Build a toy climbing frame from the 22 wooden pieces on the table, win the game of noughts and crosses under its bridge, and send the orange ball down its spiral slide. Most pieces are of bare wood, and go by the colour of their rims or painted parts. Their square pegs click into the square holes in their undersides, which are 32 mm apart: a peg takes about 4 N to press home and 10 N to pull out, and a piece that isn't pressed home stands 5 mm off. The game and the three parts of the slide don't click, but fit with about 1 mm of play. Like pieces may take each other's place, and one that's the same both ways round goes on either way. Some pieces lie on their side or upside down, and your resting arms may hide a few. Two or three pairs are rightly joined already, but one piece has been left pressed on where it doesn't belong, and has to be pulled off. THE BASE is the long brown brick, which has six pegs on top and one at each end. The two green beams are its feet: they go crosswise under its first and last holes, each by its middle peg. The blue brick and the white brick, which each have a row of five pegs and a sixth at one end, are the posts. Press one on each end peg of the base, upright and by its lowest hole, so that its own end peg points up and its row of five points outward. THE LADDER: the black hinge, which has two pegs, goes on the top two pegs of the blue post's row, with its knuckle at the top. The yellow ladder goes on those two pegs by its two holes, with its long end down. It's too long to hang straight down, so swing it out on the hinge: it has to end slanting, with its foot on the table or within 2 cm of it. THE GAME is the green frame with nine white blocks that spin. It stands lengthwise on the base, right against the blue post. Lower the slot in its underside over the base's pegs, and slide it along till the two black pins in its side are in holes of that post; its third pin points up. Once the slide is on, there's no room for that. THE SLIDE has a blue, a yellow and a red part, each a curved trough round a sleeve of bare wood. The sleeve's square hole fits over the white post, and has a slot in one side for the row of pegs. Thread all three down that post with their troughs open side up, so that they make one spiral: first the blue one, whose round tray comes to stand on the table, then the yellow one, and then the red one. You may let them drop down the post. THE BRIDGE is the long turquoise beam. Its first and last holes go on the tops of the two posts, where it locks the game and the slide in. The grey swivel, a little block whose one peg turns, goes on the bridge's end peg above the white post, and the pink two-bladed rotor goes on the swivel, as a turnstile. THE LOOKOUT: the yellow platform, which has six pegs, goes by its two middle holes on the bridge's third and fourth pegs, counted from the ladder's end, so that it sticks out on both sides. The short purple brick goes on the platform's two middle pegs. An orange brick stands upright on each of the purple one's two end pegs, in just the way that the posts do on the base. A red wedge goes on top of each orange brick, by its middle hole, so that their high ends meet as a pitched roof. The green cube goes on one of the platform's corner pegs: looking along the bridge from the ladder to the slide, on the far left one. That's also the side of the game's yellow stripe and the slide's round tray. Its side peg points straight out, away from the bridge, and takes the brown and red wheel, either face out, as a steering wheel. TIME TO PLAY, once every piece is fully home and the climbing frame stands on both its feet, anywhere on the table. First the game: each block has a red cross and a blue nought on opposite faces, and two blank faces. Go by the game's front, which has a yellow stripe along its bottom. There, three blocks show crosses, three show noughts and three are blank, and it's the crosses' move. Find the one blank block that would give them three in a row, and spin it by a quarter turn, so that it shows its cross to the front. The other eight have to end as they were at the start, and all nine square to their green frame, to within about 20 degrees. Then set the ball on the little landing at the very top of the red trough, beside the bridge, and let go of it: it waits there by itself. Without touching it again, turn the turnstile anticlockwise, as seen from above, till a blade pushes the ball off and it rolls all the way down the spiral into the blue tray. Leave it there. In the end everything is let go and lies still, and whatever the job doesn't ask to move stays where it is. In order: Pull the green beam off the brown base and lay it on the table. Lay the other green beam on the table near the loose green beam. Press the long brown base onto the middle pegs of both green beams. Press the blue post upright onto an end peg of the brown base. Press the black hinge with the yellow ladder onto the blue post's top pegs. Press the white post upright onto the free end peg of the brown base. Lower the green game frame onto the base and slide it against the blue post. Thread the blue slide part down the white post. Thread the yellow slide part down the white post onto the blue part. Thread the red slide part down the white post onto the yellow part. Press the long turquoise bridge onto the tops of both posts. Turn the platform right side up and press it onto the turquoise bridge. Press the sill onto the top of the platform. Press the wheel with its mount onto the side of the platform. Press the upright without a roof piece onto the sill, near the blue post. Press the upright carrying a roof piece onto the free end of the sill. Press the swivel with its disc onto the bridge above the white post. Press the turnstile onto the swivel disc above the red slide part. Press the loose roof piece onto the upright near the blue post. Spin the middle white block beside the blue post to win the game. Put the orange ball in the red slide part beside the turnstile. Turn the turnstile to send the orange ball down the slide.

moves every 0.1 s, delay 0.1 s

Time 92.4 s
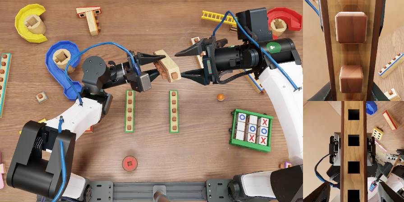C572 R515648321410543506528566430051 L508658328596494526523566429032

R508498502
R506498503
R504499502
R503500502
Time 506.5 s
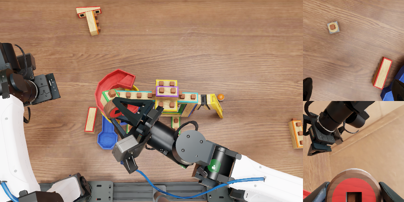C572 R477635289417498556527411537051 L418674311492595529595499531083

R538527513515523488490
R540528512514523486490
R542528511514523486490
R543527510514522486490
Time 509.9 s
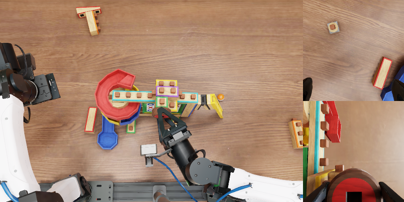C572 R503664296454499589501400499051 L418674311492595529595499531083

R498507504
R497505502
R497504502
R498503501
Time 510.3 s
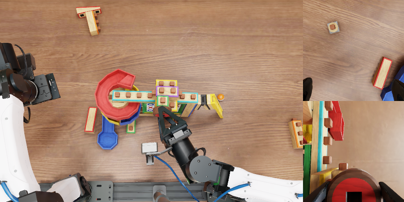C572 R504666297454499589500400499051 L418674311492595529595499531083

R498503501
R498503501
R498503501
R498501501
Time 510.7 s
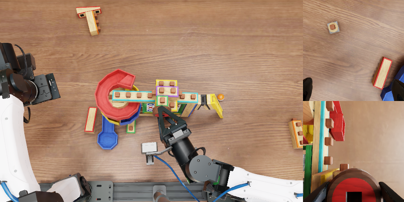C572 R503666297453500588500400500051 L418674311492595529595499531083

hold
hold
hold
R500500501
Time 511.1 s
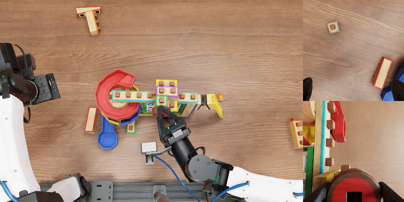C572 R503667297453500588500400500051 L418674311492595529595499531083

R501500501
hold
hold
hold
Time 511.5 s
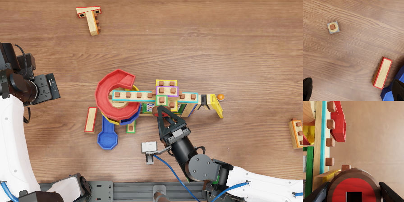C572 R503667297453500588500400500051 L418674311492595529595499531083

hold
R501500500
R500501500
hold
R500502500
R500503500
R500502500
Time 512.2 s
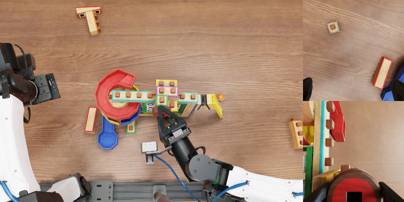C572 R503667297453500588501400500051 L418674311492595529595499531083

hold
hold
R500501500
hold
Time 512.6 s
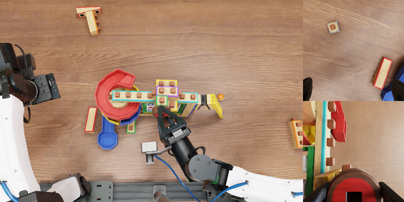C572 R503667297453500588500400500051 L418674311492595529595499531083

hold
hold
R500501500
hold
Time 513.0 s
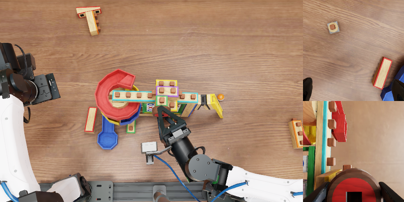C572 R503667297453500588500400500051 L418674311492595529595499531083

hold
hold
R500503500
R500506500
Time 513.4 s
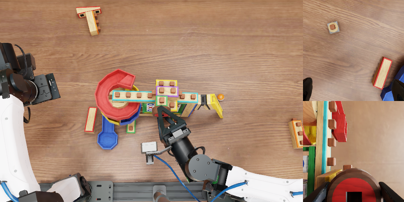C572 R503667297453500588501400500051 L418674311492595529595499531083

R500506500
R500505500
hold
hold
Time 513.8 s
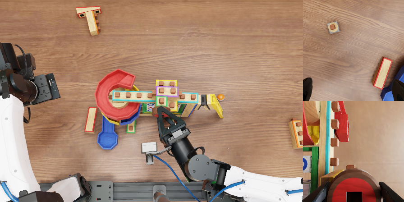C572 R503669297453500588501400500051 L418674311492595529595499531083

hold
R502515499498501495490
R504529499496501491490
R507539499495501488490
R509546497494500485490
R511545497493501485490
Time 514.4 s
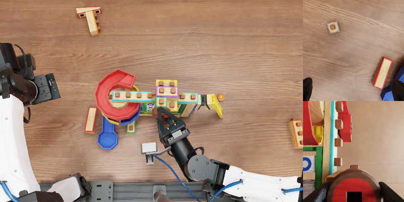C572 R503670297452500588500400500051 L418674311492595529595499531083

R512546497493501484490
R512546497493501485490
R512545498493501485490
R507525499496501492490
R502506500499501498490
R502500501500501500490
R501495502500502502490
R500498501500501500490
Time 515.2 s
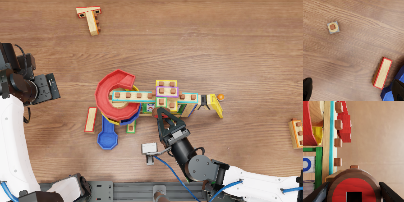C572 R503670297452500588501400500051 L418674311492595529595499531083

R499499501
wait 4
R499499501500501499523
R499499501500501500523
R499499500500500500519
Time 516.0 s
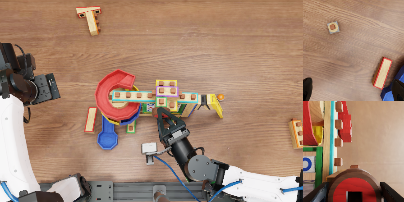C572 R503671297453501588500400501063 L418674311492595529595499531083

R499496500
R499495500
R499495500
R499495500
R499495500
R499495500
R499497500
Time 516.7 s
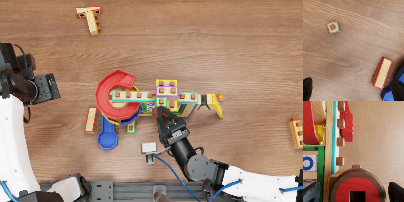C572 R503671297453501588500400501072 L418674311492595529595499531083

hold
hold
hold
R506498491500501501500
R512496481
